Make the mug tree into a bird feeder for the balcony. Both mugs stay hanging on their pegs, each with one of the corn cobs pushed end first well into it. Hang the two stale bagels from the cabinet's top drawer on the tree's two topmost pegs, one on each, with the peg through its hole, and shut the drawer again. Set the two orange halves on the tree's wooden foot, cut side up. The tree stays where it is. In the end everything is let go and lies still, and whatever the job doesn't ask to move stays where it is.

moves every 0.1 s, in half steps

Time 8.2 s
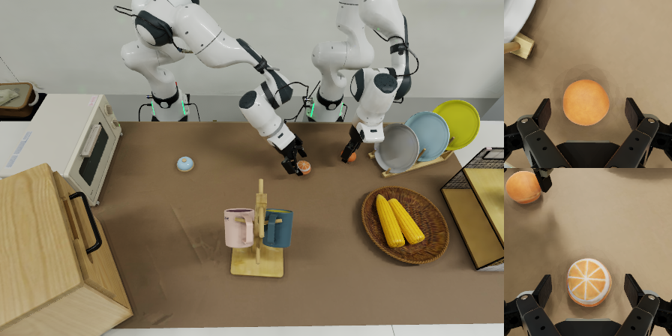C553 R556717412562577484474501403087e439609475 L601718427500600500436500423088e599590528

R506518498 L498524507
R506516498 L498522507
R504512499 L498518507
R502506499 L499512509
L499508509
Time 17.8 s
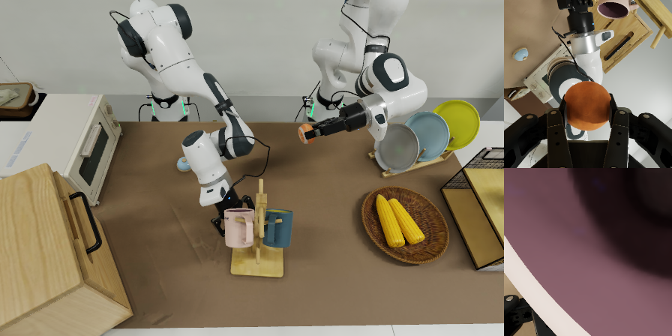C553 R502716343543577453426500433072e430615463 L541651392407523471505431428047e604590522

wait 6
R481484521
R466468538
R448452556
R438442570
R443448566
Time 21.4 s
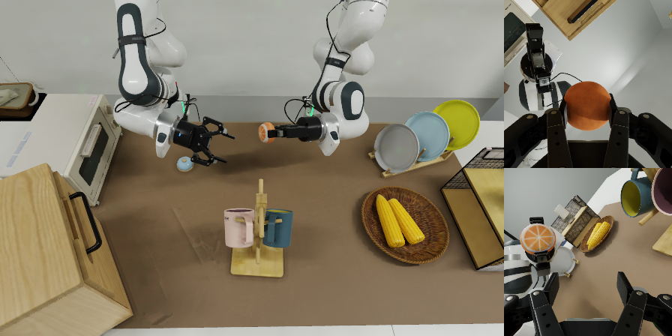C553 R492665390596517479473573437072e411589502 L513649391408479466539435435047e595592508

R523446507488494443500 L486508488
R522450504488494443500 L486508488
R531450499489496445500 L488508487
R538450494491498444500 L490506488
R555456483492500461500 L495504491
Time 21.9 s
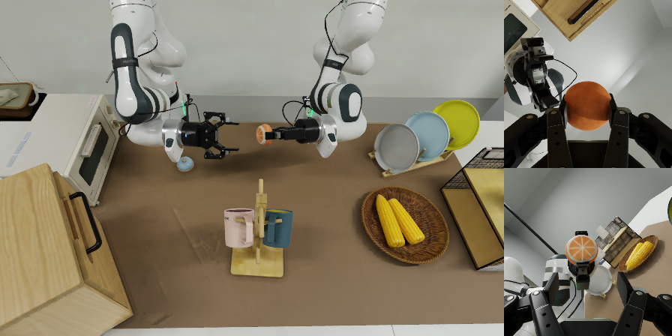C553 R497656395597483485503575434072e410591496 L511650390408479466539435435047e594592506

R570464476494502475500 L501502496
R575466470493504485500
R561468468493504490500 L504498501
R551474463494506494500 L505496503
R544484459495508497500 L503498503
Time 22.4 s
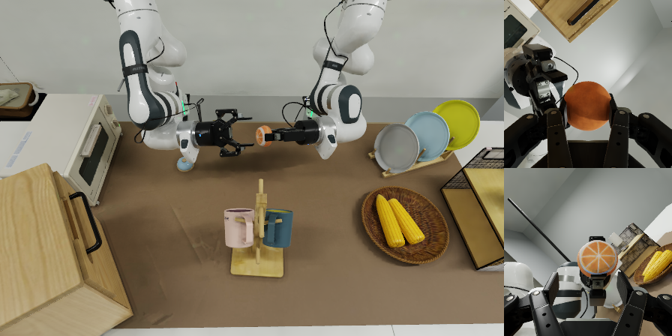C553 R507652396596475487511574433072e411592492 L511650389408479466539435435047e593592506

R541488458497508499500 L501498504
R540490460497508499500 L501498504
R538492461497508499500 L501498504
R534492462497508499500 L501498504
R532494463498508501500 L501498504
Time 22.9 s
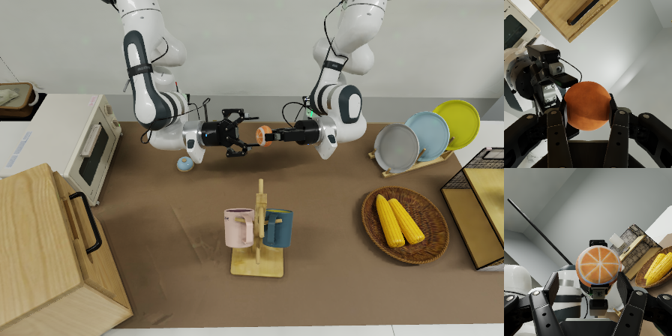C553 R512650395596474487511574433072e412593490 L511650389408479466539435435047e593592506

R532494463498508501500 L501498504
R530492463497508499500 L501498504
R527492464497508499500 L501498504
R520494464497508499500 L501498504
R516496465497508499500
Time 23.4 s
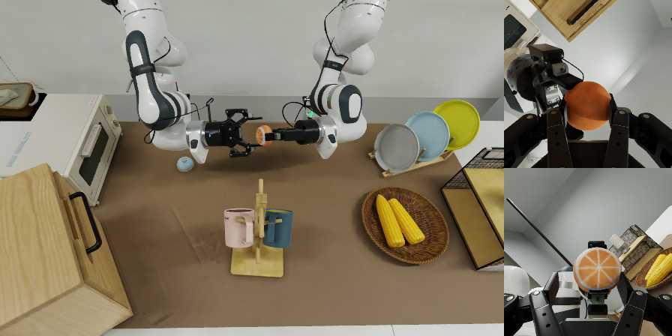C553 R514650394596474487511574433072e412593490 L511649389408479466539435435047e593592506

R515498466497508499500
R515498468497508499500
R515498468498508501500 L501502504
R512498473498506501500
R509498482
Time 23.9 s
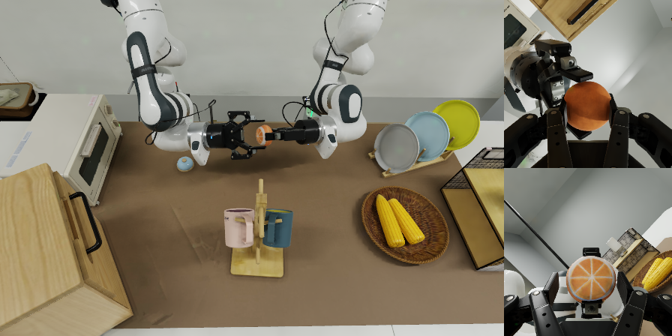C553 R516649391595474485509573432072e413594488 L511650389408479466539435435047e593592506

R505500490
R501502496
hold
hold
hold
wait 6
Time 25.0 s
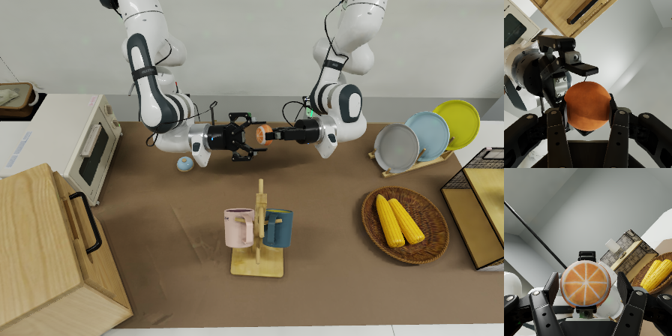C553 R517649390595474484509573432072e413594487 L511649390409479466539435435047e594592506

R499498503500500500460
R499498503500500500460
R499498503500500500460
R499498503500500500460
R496498501500500500460 L496498501
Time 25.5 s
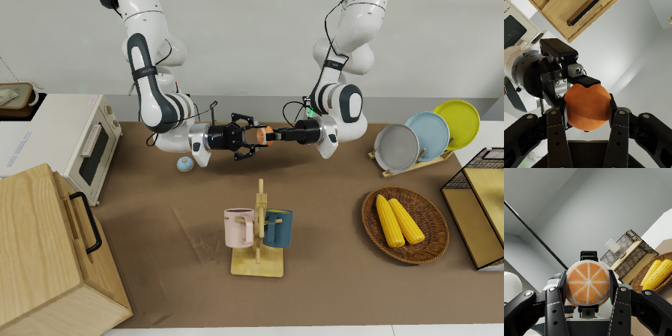C553 R517649390595474484509573432049e413594487 L512650389409479465540435435047e594592506

R496498501500500500460 L496498501
R496498501500500500460 L496498501
L496498501
L496498501
L496500501
L496500501
L496500501
L496500501
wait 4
L498500501500502500529
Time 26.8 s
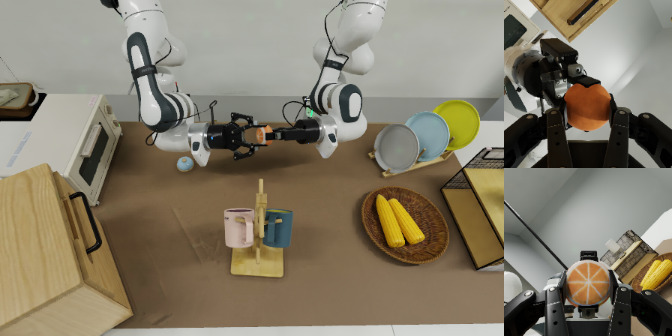C553 R516649390595474484508573432049e413594488 L511649390409479465539435435047e594592506

L498500501500502500529
L498500501500502500529
L501502497500500500521
L506502492500498500508
L506502492
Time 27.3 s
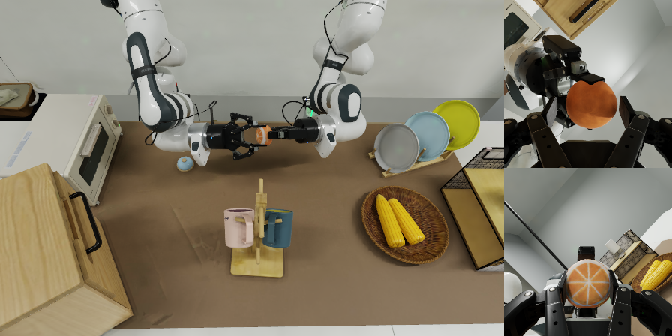C553 R516649390595474484508573432049e413594488 L510649391408479467538435435076e594592506

L506502492
L506502492
L506502492
L506502492
L505502494
L501502496
L525508507
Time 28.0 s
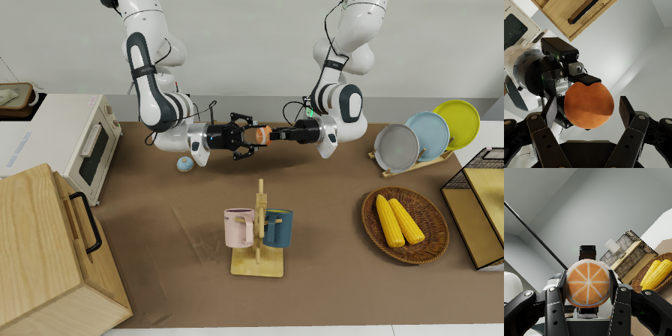C553 R516649390595474484508573432049e413594488 L511650390408479466539435435076e594592506

L549512516
L574518527
L590522539499502498500
L576514543
R504510499503502510490 L575516537496506487500
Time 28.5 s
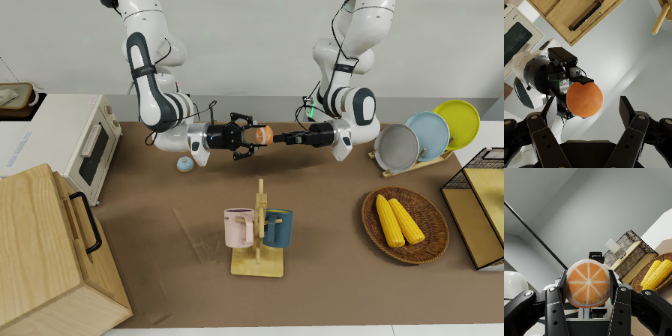C553 R516649390595474484508573432049e413594488 L524654390408482466537434435076e596592506

R505518496509504520490 L573518532495508477500
R508532493513508536490 L575522518491512465500
R510536493517510547490 L576526503491512459500
R510534493517510553490 L572528490491512452500
R510530491517510555490 L567530481491512451500
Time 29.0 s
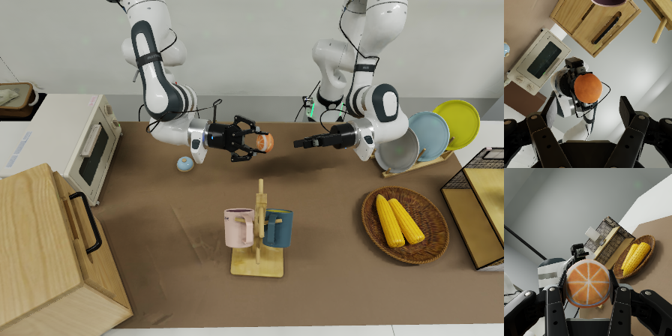C553 R517656389598496479490579440049e414592493 L539661391404502473516424437076e600592508

R508530487517512555490 L564532478490512449500
R508532485519512555490 L564534476490512449500
R507534483519514555490 L565538473490514449500
R507534481519514555490 L566542471490514449500
R505532477517514553490 L568546468490514449500
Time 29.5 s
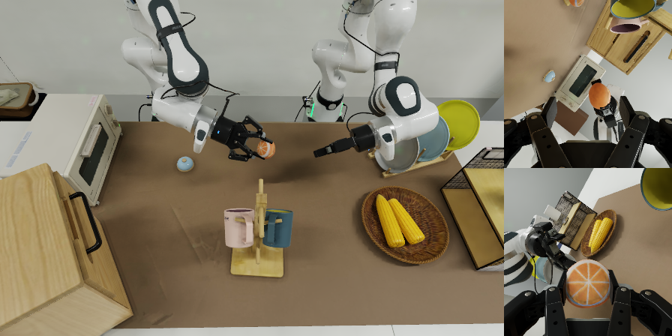C553 R518664388591533476459578452049e416591499 L552668387407532480485420442076e601592507

R507532475517514553490 L569546466490514449500
R506532473516516552490 L569546466490514449500
R509532470516516552490 L569544466490512449500
R513534467516516550490 L569544466491512451500
R516536464515516548490 L567542466491512451500
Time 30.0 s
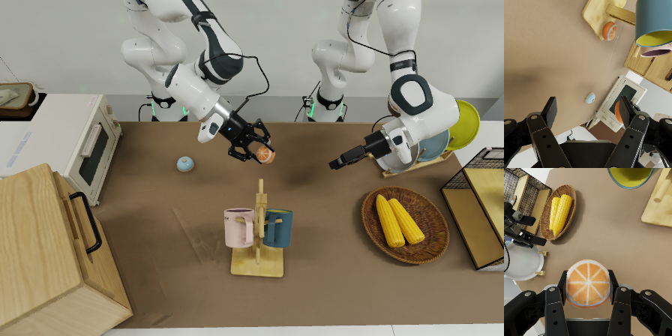C553 R518671388571566478430563465049e418591498 L566676382421560484454426450076e600593503

R515536462514516546490 L570542468491514451500
R515538460514516546490 L570542468490514449500
R516540457514516546490 L571540465490514449500
R517542461514516546490 L569540466490512449500
R518544457512516546490 L567540466490512449500
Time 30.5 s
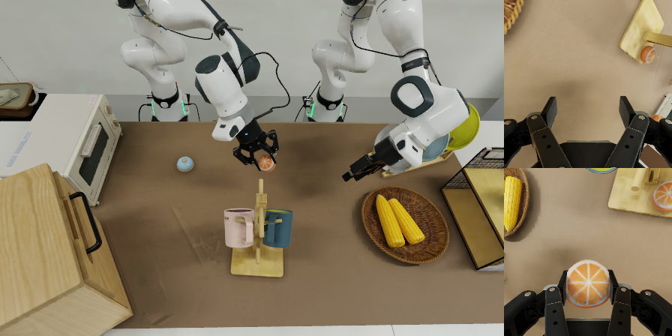C553 R518680385543588480411539478049e422595490 L582684376444581485428443459076e598594499

R519548454511518547490 L563540468491514451500
R522556445502520547490 L561540468491514451500
R525564440496522547490 L561540466491514451500
R530572430481522540490 L563538466490514449500
R533576425470522532490 L563538466488514449500
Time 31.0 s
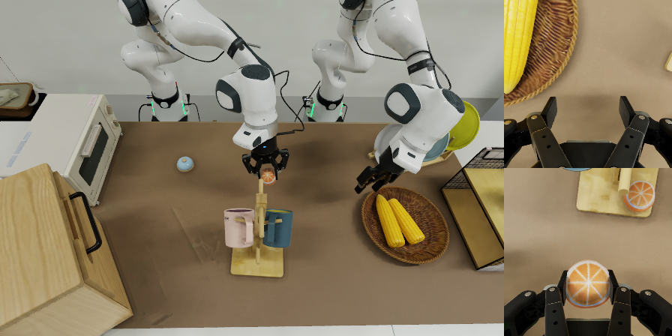C553 R519691378512596475401510491049e431602481 L596692371472595484410468470076e597596495

R531574425459520521490 L559536469489512451500
R531568425452518513490 L558536471490512455500
R532562427447514506490 L548530479492510463500
R530558430447512504490 L539526486492508469500
R527554425454508502490 L529520491495506477500
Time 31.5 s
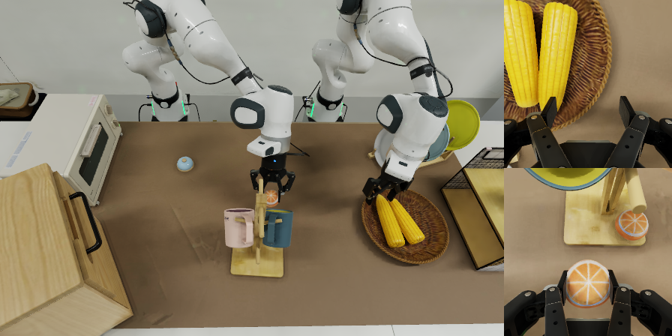C553 R521704366498585447400499504049e442609477 L607698365497598480403492477076e594597491

R524550417465504501490 L520516496495504483500
R523534432477500499490 L509510501496504489500
R522522424485498498490 L503508503497502490500
R525516425489496499490 L500506506498502492500
R525512425491494499490 L500506506498502494500
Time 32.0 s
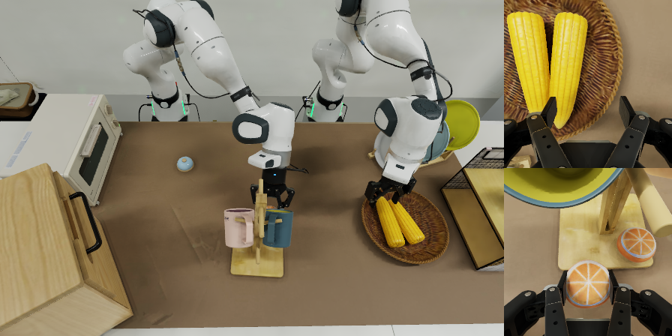C553 R521710355495578438400499508049e447616473 L610699364503598478402499479076e594598490

R526512442493492498490 L498506507
R524518449496492499490 L496506508
R523520453496490499490 L496504508
R522520457498490501490 L494504508
R522520462498490501490 L494502508
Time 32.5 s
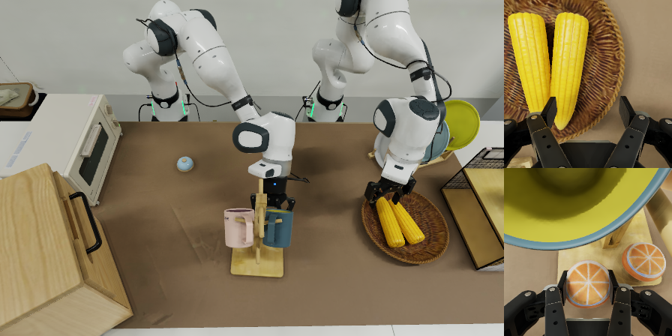C553 R521712348494577437400500509049e449621469 L610700364504597478402500480076e593598490

R523518466498490501490 L494500506
R523518468499490498490 L497498505
R522516470499490498490 L499496504
R522516470499490498490 L499494504
R522514476499492498490 L499494504
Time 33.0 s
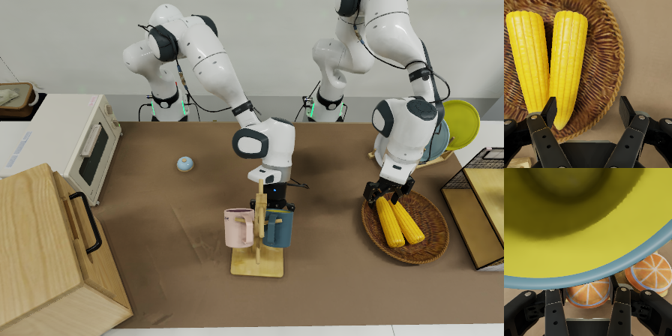C553 R521714344494577436400499508049e450624467 L610700364505597478402500480076e593598490

R524512482499492498490 L499496504
R523510486501492497490 L499498504
R522508491502492499490
R520508491502490499490
R520508491502490499490
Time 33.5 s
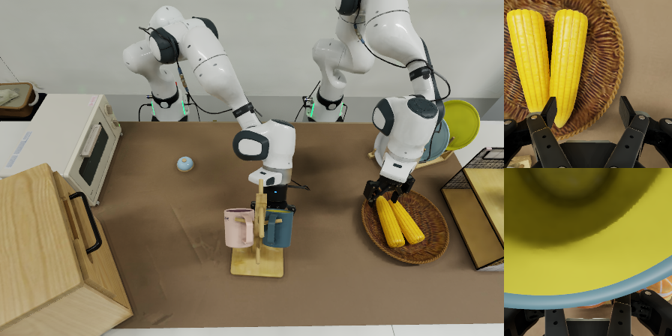C553 R522714343495577436400499507049e450626466 L610700365504597478402500480076e594597491

R518508492499492498490
R513508494
R508504498
hold
hold
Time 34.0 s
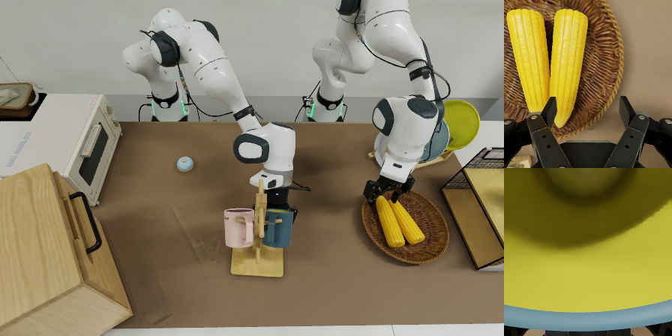C553 R524715342497577436400500504049e451627465 L610700365504597478402500480076e594597491

hold
hold
hold
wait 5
R497500503501500502524 L499500498500500500481
R499500503501500502524 L499500498500500500481
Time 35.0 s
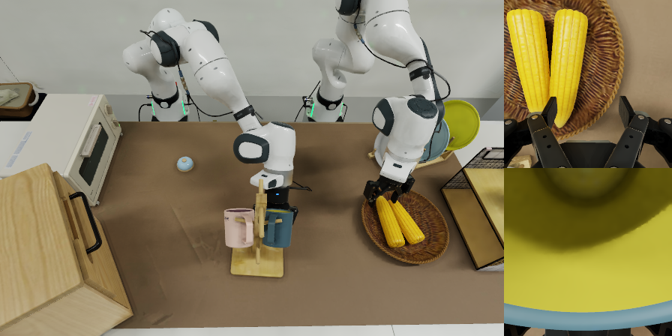C553 R524715342498577436400500504052e451627465 L610700365504597478402500480067e594597491

R497500503501500502524 L499500498500500500482
R497500503501500502517
R496500501501502502505
R496500501
R496500501
R496500501
R496500501
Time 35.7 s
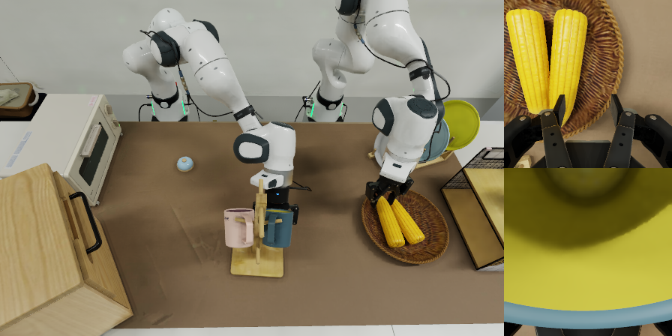C553 R524715342497577436400500504073e451627465 L609700365504597478402500480057e594597491

hold
hold
hold
R502480527 L525502500
R503464549 L551504503
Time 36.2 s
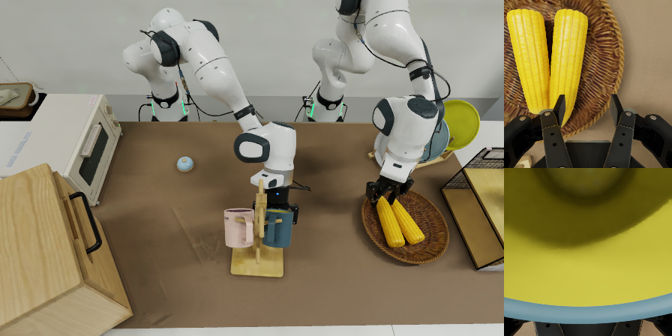C553 R524715343497577436400500505073e450626466 L610700365504597478402500479057e594597491

R503454575 L568506504
R498448593 L575508506
R494448602 L571508505
R486462582 L549508501
R479464580 L544510501
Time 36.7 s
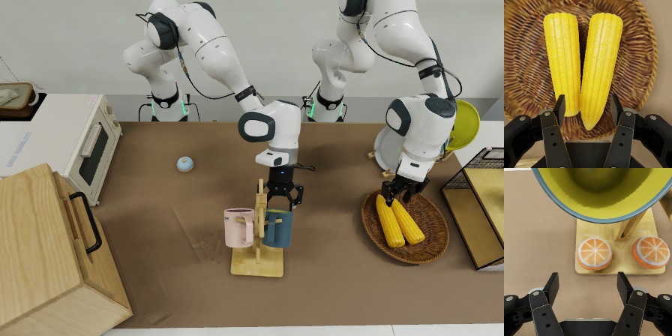C553 R527706356497577436400500504073e449616474 L623700366506597478402501478057e596597491

R475464581 L546514500
R475460587499502503500 L554516500
R479468572 L544514499
R459460555500502508500 L536518495
R439452540502500514500 L527524494
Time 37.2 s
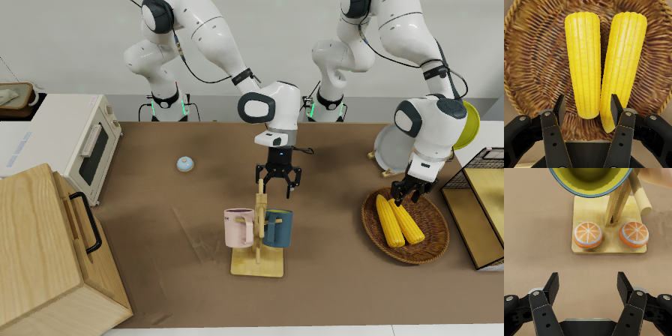C553 R524699368495578437400496504073e444608482 L631702367506597479402501479057e598598489

R426444532503500518500 L525532492
R417442516505498522500 L520534491
R411446503507496523500 L514532491
R409452491509496522500 L508530491
R432470492507496517500 L504522492
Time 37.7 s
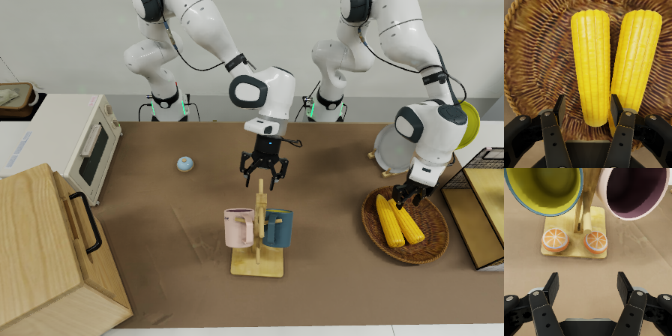C553 R510688368484577439402481502073e438602487 L633706367506598479402501479057e598599487

R433472487507498517500 L502520493
R433472486508498518500 L502522493
R425466482509496522500 L500524494
R442470483507498515500 L501520496
R441466479507498515500 L501522496
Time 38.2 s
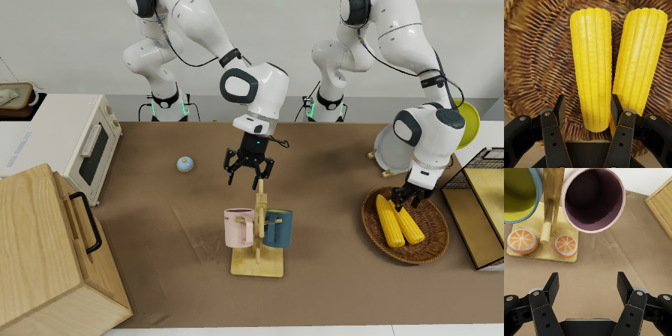C553 R497682366474577442405468500073e434600488 L634709367506598479402502479057e597600485

R436464476505498517500 L499524496
R428458470507496521500 L499526496
R445466473505498515500 L499522496
R442464468505498517500 L499524496
R437464465504496520500 L499524496
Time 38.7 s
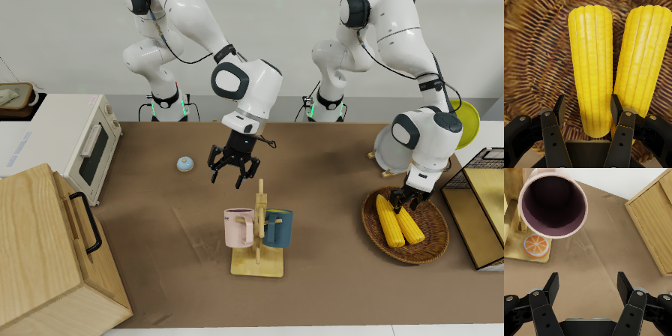C553 R484676363465576445410456496073e431598488 L634712366506598479402502479057e597601483

R427458460505496523500 L499526498
R443466465503498518500 L499522498
R440464462502496518500 L497524499
R433462460501496523500 L496526499
R422458458502496527500 L494528500
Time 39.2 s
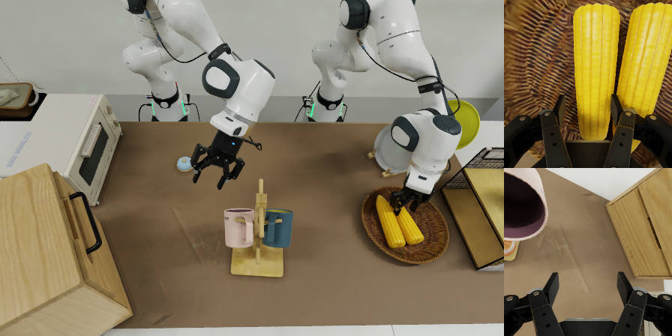C553 R472670359456573448417445492073e430598488 L634714366506597478402502479057e597602482

R440464462500496521500 L494526500
R437464461500496521500 L492528500
R432462458501496523500 L492530500
R421460456502496527500 L492530500
R439466460500496521500 L492526500
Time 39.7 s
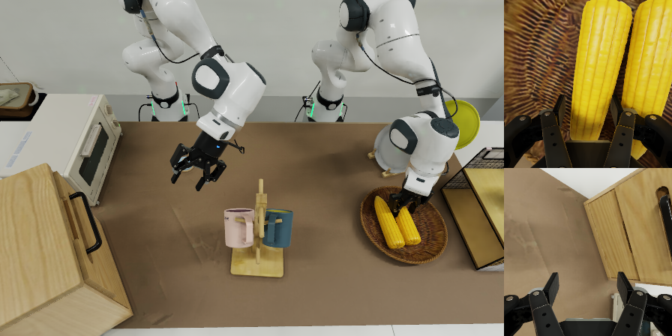C553 R458665355447568449426434489073e428598487 L634717365506597478402502479057e597603481

R437468459500496521500 L494520500
R432468458501496523500 L494514500
R421464456502496527500 L496510499
R439470460502496520500 L496510501
R436470457503496522500 L496508501
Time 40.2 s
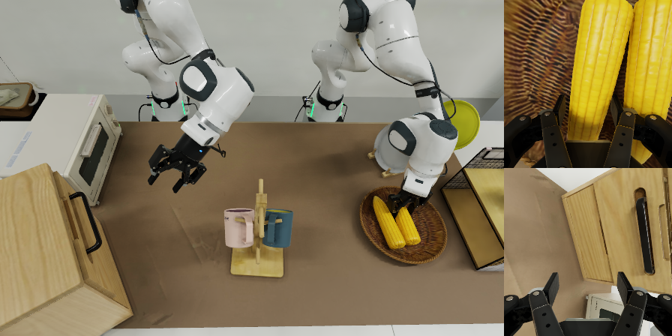C553 R445660350439562451436425485073e427598486 L634718365506597478402501479057e597603480

R432470456501494525500 L498508501
R422468451503494529500 L498506501
R440476456501496523500
R438478457501496523500
R433476454501496525500
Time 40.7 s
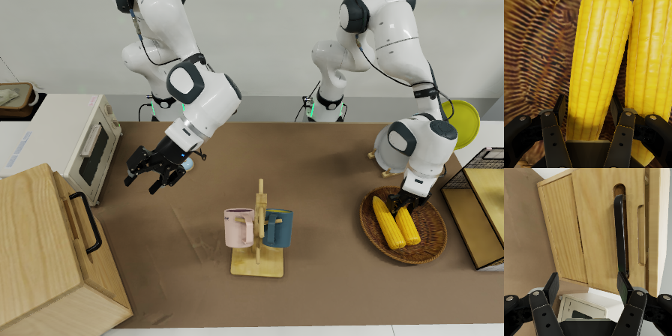C553 R432656346431555452448417480073e425598484 L633719366504597478402500480057e597603480

R423474449503494529500
R440480456501496523500
R438488450500496521500
R439496446500496519500
R435500441501494516500
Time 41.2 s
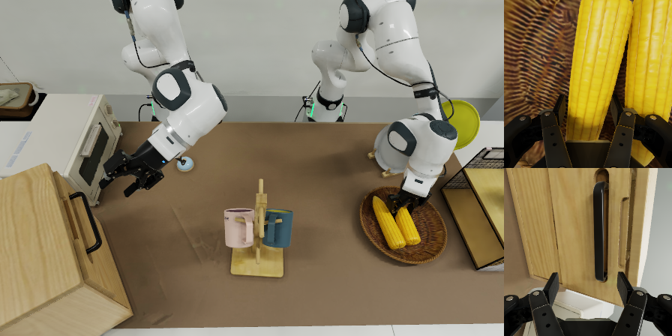C553 R418653342425546453460411477073e424598483 L633719366504597478402500480057e597603480

R446502442500494513500
R458508440499492509500
R471510442495492506500
R478512444495492504500
R483510447494492502500
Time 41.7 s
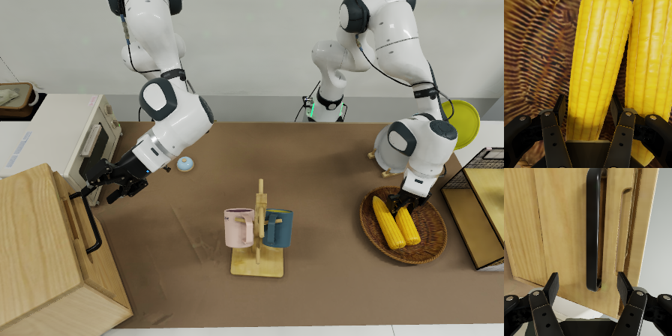C553 R409655338423544454464410475073e423599480 L633719366504597478402500480057e597603480

R486508450494494502500
R489506451494494500500
R491506452494494500500
R491506452494492500500
R492506454494492502500
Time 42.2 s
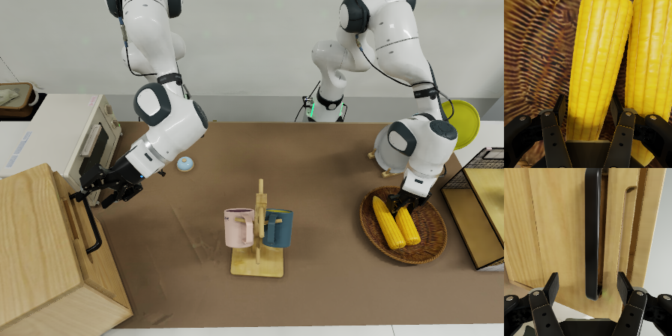C553 R406657336423544454463410475073e423600478 L633719366504597478402500480057e597603480

R495504458494492502500
R500502460494492502500
R503500461494494502500
R505498463494494500500
R505498463494494500500
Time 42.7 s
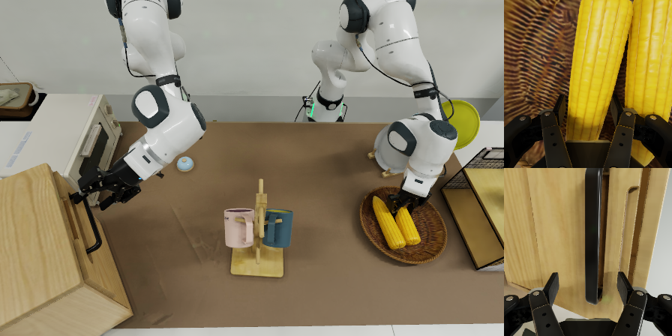C553 R405657335423544454464410475073e423601477 L633719366504597478402500480057e597603480

R504498465494494500500
R503500470496494501500
R502500479
R503500489
R503500495
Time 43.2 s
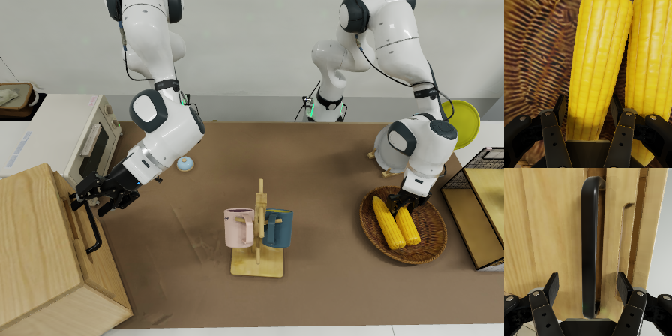C553 R405657330424543451465410476073e423602475 L633719366504597478402500480057e597603480

R503498501
hold
R499498504
R499500504
R499500504
R499500504
R499500504
R499500504
R499500504
R499500504500500500460 L500498500500500500460
R499500504500500500460 L500498500500500500460
